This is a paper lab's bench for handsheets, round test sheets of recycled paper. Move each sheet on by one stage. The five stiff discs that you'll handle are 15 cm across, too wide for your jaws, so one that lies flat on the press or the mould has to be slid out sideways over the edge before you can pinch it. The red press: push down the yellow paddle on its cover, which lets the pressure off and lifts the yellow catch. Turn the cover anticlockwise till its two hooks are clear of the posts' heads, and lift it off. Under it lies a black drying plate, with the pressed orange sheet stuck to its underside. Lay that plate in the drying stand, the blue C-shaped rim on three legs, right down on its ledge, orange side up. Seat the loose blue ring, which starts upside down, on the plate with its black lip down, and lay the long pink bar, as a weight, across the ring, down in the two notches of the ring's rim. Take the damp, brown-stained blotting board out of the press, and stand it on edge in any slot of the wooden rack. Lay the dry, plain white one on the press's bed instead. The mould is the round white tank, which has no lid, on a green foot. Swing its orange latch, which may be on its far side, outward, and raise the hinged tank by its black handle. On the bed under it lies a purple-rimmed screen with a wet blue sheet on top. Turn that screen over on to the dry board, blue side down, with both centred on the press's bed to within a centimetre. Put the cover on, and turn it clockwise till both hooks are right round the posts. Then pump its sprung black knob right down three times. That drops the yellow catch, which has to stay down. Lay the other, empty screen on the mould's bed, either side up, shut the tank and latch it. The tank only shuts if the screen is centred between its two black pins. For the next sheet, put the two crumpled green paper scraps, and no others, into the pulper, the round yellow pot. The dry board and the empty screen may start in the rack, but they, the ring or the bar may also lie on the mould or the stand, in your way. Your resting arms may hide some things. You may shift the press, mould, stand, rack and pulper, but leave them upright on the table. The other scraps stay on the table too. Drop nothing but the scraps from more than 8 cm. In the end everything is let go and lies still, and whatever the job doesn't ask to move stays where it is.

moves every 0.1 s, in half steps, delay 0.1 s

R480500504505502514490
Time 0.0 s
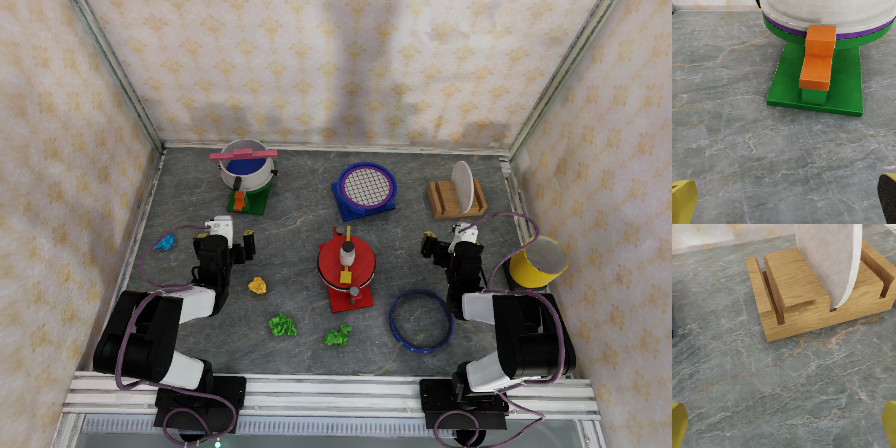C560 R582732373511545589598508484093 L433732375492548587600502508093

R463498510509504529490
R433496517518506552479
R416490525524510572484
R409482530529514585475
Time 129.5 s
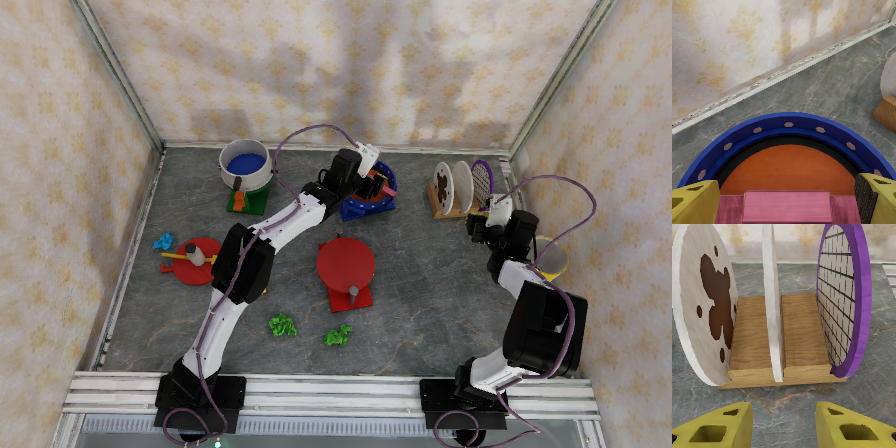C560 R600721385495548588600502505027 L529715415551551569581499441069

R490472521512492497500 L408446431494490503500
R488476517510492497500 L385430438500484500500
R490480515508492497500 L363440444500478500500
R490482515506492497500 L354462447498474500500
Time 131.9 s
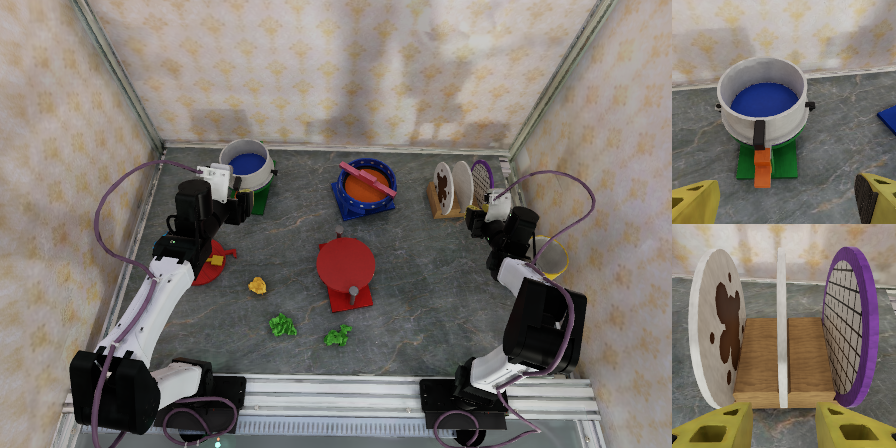C560 R599718388492543590600500509027 L444691381514550586599498485069

L501514486494502501500
L499504494
hold
hold
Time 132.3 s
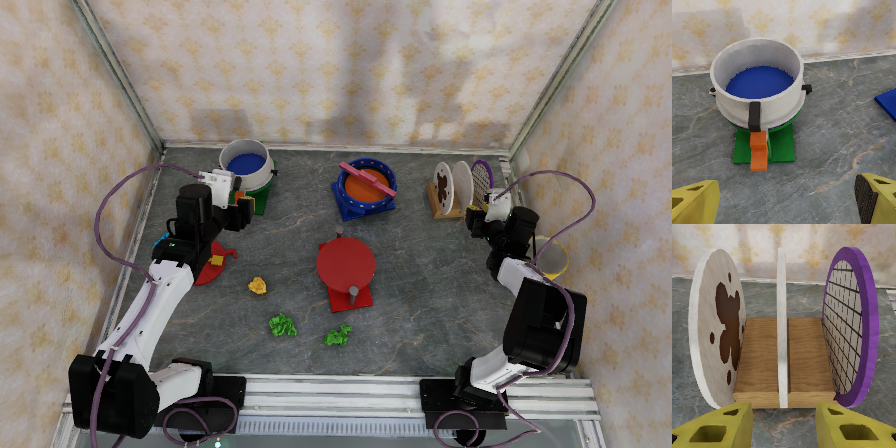C560 R599718388492543590600500509027 L444693378515553583599498484069

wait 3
R499504508
R498508516
R497514528
R494518539
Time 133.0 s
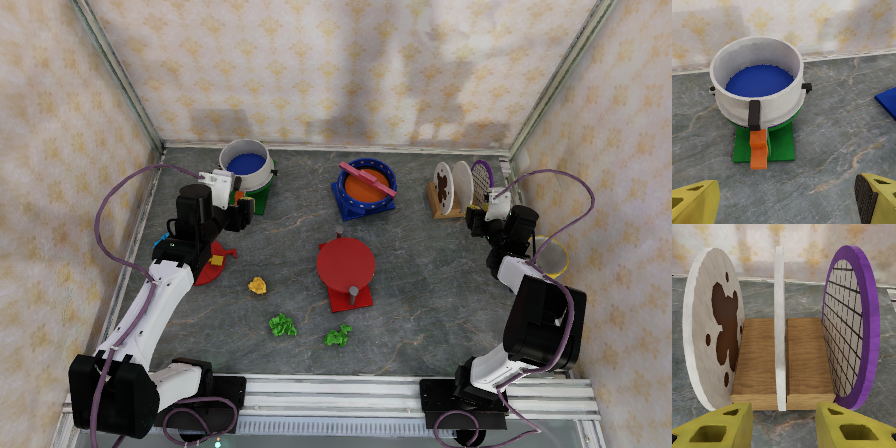C560 R599719390492543590600500509027 L444693378515554583599498484069

R493516545
R495512549506502497500
R498504542508504497500
R502500536508504497500
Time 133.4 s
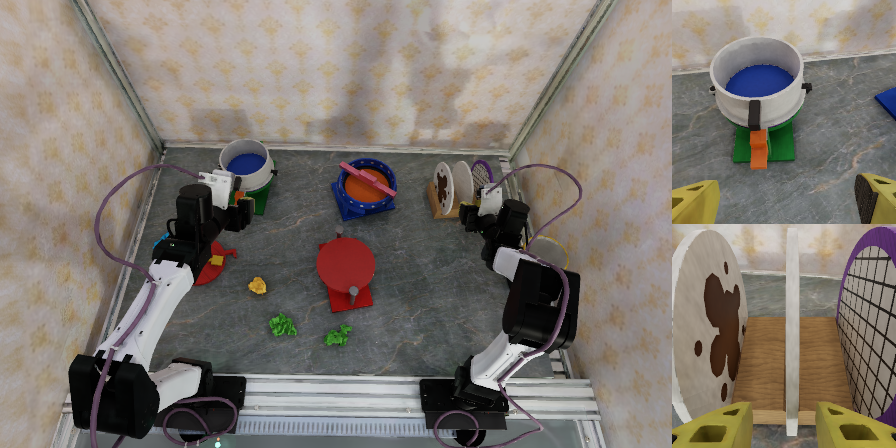C560 R597724396489546588599501512027 L444693378515554583599498484069

R504492524508506499500
R506488516506506499500
R505488510506506499500
R505490508506506499500
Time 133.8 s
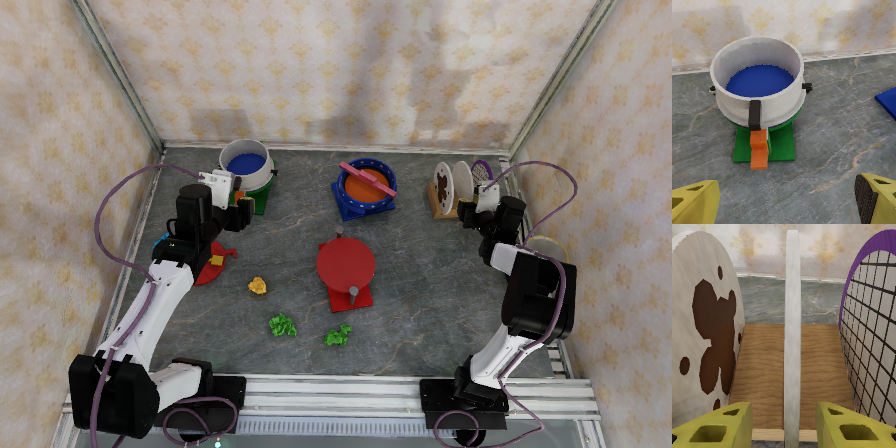C560 R597725399489545589599500512027 L444693378515554583599498484069

R503492508504506500500
R503492506504504500500
R502494504
R504496504
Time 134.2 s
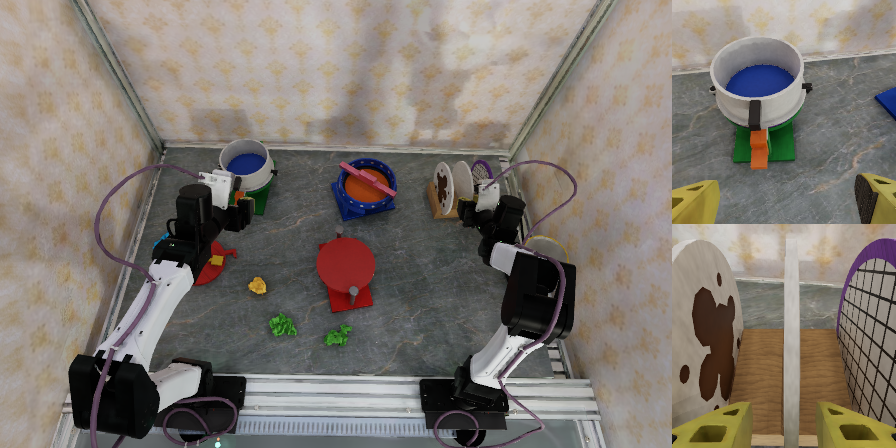C560 R597724399490544589599500511027 L444693378515554583599498484069

R502498502
hold
hold
hold
